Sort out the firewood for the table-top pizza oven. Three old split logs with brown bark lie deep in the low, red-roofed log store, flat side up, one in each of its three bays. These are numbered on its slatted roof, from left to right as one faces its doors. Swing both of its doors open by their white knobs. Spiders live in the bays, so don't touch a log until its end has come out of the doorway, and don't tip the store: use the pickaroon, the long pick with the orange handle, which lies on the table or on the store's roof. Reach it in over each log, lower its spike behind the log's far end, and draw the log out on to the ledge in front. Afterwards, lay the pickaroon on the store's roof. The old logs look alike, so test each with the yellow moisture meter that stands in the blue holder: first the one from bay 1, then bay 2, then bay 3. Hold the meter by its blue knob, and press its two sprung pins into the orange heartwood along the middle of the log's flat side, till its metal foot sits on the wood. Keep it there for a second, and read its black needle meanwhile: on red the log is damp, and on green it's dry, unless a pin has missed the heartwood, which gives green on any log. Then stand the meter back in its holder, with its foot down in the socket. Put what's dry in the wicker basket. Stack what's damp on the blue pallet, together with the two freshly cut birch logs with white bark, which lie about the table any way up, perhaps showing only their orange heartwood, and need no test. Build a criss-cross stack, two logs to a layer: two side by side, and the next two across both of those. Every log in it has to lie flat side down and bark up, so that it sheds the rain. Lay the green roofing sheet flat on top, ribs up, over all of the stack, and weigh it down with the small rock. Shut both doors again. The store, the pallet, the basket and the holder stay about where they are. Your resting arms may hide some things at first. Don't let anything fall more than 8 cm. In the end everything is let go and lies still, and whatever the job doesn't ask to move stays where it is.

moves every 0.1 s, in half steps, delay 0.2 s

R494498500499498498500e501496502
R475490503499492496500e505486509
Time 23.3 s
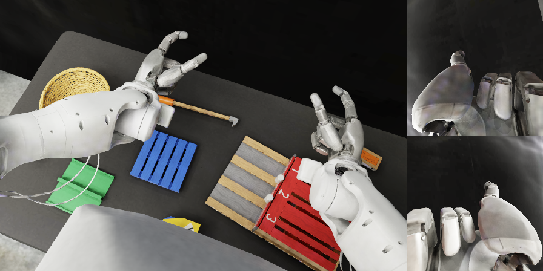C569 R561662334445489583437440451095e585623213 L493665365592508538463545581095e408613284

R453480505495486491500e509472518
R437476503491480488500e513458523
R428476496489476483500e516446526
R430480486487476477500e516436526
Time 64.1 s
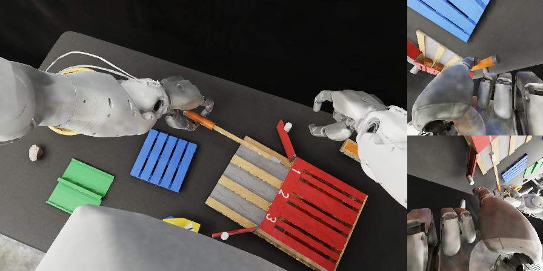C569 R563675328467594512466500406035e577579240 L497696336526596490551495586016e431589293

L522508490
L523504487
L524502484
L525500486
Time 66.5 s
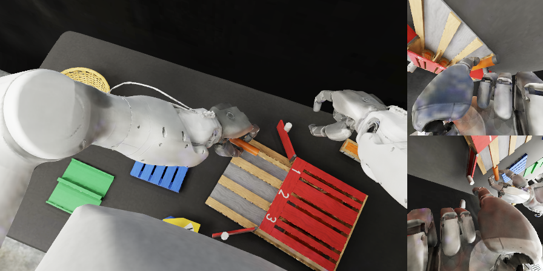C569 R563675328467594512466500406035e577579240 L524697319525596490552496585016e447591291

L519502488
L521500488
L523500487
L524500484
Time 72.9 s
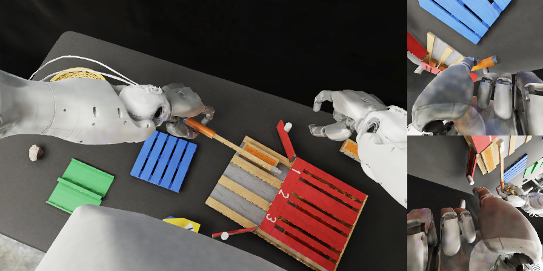C569 R563675328467594512466500406035e577579240 L495694329523596487552499585016e418591293

L481478477
L489490489
L497496499
hold
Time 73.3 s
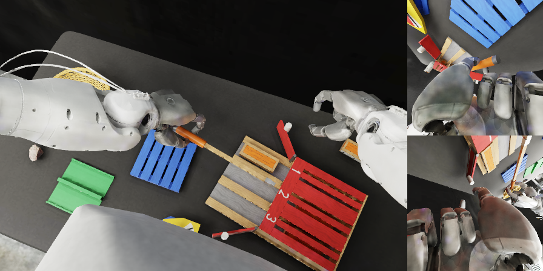C569 R563675328467594512466500406035e577579240 L490688322521596484552503585016e411584292

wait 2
L499510503
L497520503
L497524499
L499524498
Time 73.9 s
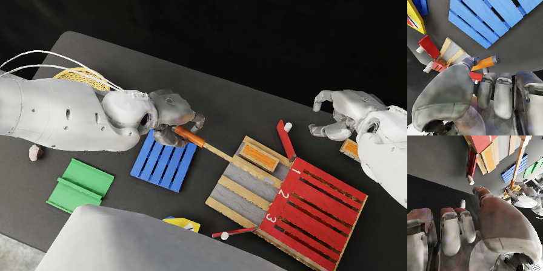C569 R563675328467594512466500406035e577579240 L489689323521597485551502586016e411585292

L501524497
L503524497
L507522495
L512520493
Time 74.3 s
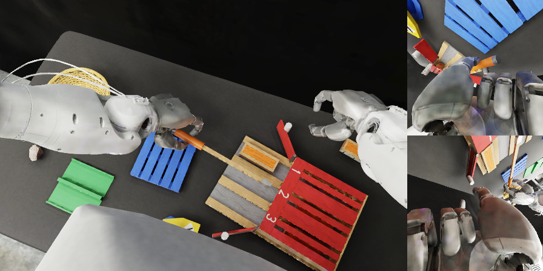C569 R563675328467594512466500406035e577579240 L489695323521597485551503586016e413589292

L517514489
L519510488
L523504487
L524500484
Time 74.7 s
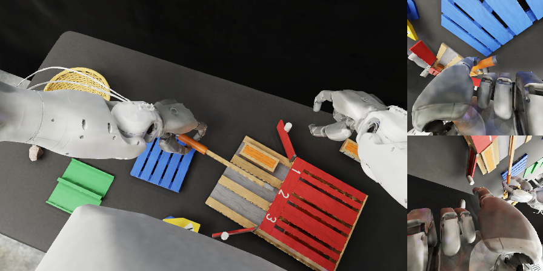C569 R563675328467594512466500406035e577579240 L492698321521597484552503586016e415591292

L526500484
L521500488
L521498488
L523498487
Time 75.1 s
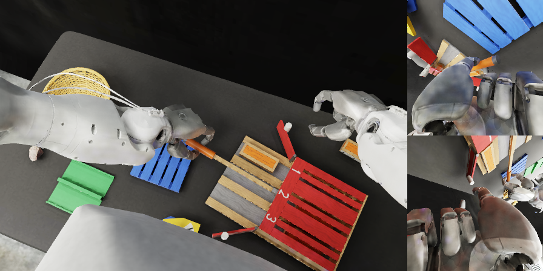C569 R563675328467594512466500406035e577579240 L496698318521597485552502586016e418592293

L524498484
L518498487
L519500488
L523500487
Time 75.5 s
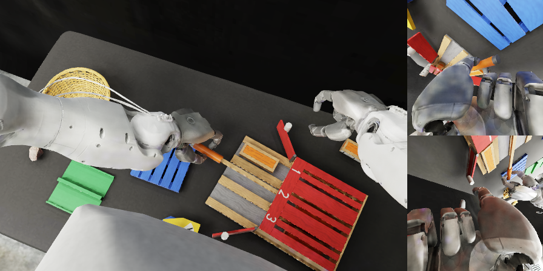C569 R563675328467594512466500406035e577579240 L501697315521597485552502586016e421592293

L526500484
L520500486
L520500486
L522500485
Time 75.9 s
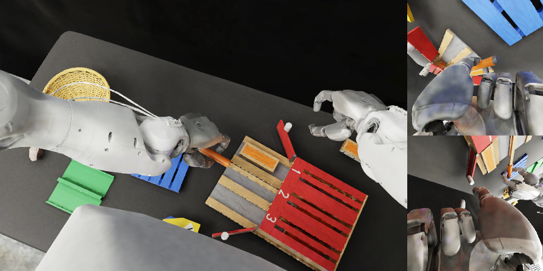C569 R563675328467594512466500406035e577579240 L506697312521597485552502586016e424593293

L524500484
L518500487
L520500486
L522500485
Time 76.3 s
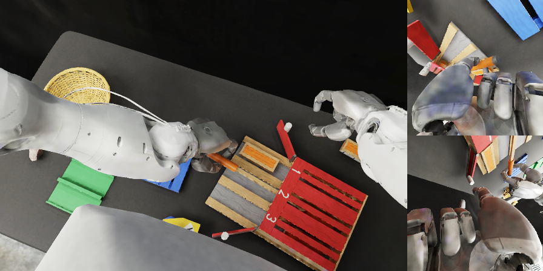C569 R563675328467594512466500406035e577579240 L510697310521597485552502586016e427594293

L524500484
L521500488
L521500488
L522500485
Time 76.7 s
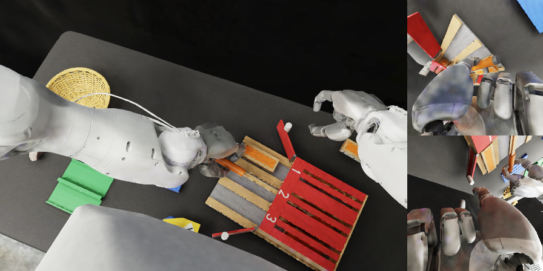C569 R563675328467594512466500406035e577579240 L514697307521597485552502586016e430594293

L524500484
L519500488
L518500487e525496499
L522502485e529494497
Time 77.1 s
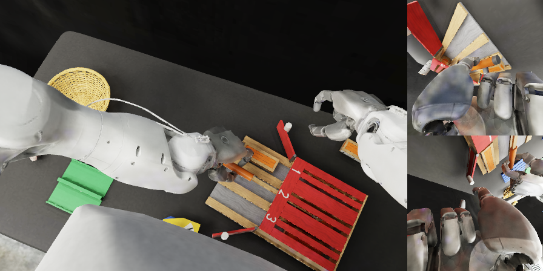C569 R563675328467594512466500406035e577579240 L519697304521596485552502586015e434595293

L527500486
L521500488
L520500486
L522500485
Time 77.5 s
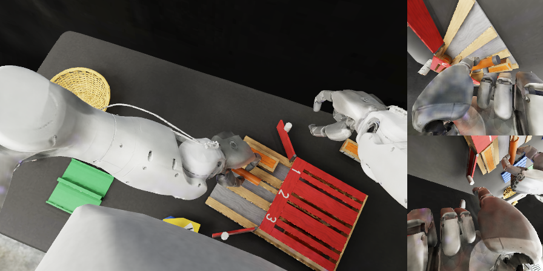C569 R563675328467594512466500406035e577579240 L524697301521596485552502586015e439595292

L524500484
L518500487
L517500487
L517500489e522496496
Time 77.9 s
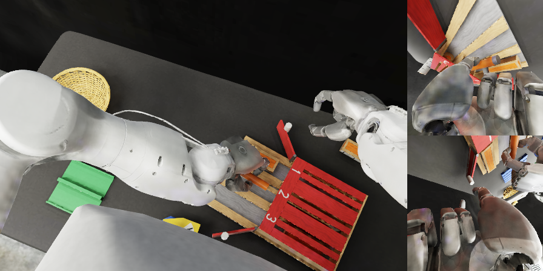C569 R563675328467594512466500406035e577579240 L528697298521596485552502586015e442596291

L512500493e518494497
L506498498
L500508500
L500518500
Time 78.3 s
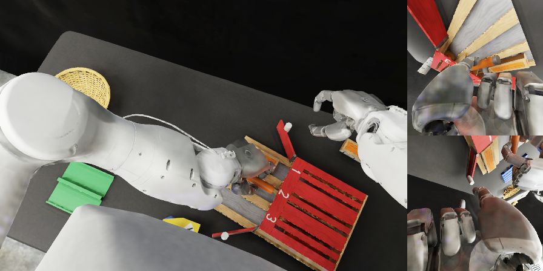C569 R563675328467594512466500406035e577579240 L530697297521597485552502586015e445596291

L501520497
L501518497
L497514499
L496508500
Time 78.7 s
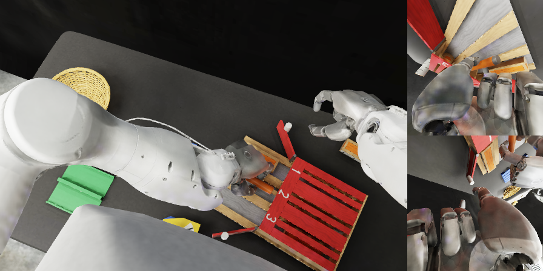C569 R563675328467594512466500406035e577579240 L530701297521597485551502586015e445598290

L491502505
L486502509
L485500510
L484500508
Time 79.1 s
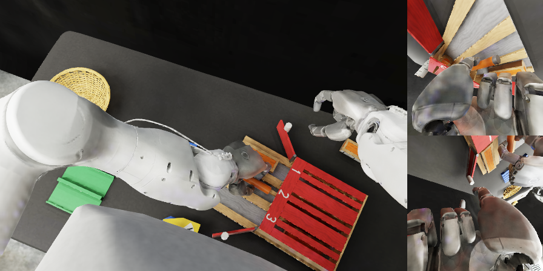C569 R563675328467594512466500406035e577579240 L529702298521597484552503586015e444598290

L485500510
L485500510
L481500512
L478500515
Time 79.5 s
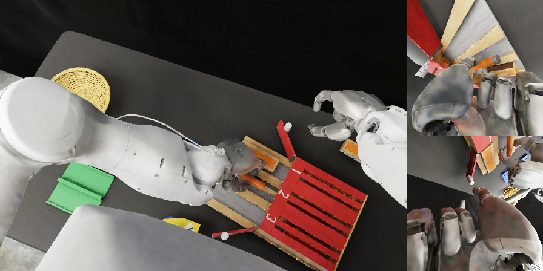C569 R563675328467594512466500406035e577579240 L526702300521597484552503586015e442598291

L476500516
L481498512
L481498512
L480500514
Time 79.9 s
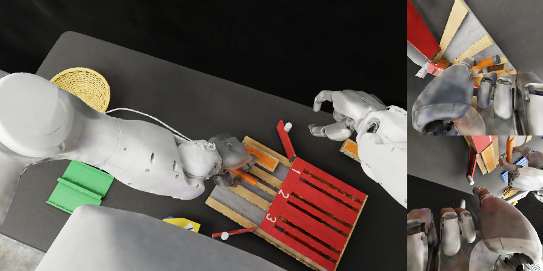C569 R563675328467594512466500406035e577579240 L521702303521597484551503586015e439597292

L476500516e493488503
L481500512e497488503
L483498511
L479500512
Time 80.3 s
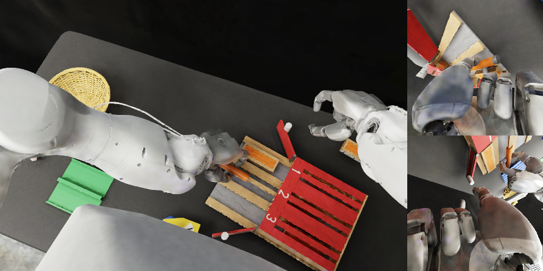C569 R563675328467594512466500406035e577579240 L516702306521597485552502586015e436595292

L476500516
L481500512
L483498511
L480498514
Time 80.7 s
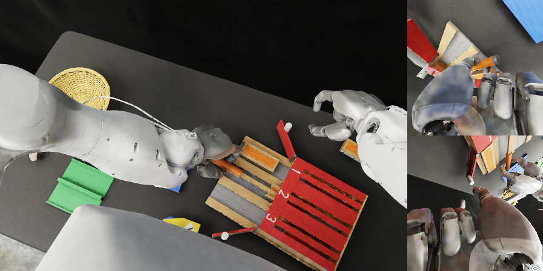C569 R563675328467594512466500406035e577579240 L512702308521597484552503586015e434594293

L476500516
L481500512
L481500512
L480500514
